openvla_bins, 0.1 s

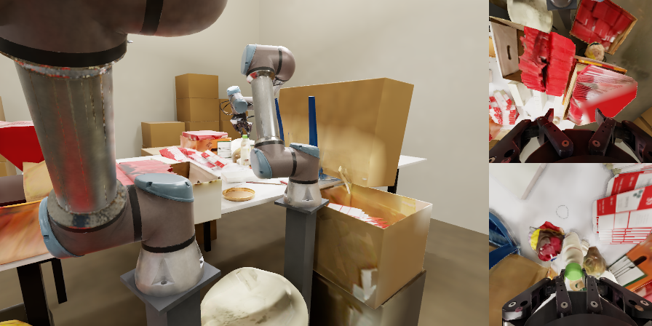R 6 -179 1670, 23 76 61, -89 -10 45, 39. L -484 -208 701, -36 77 52, -68 16 -72, 88. Camera 385, 0 -98 -21

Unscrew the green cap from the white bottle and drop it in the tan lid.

127 124 126 128 128 128 2 128 128 128 128 128 128 255
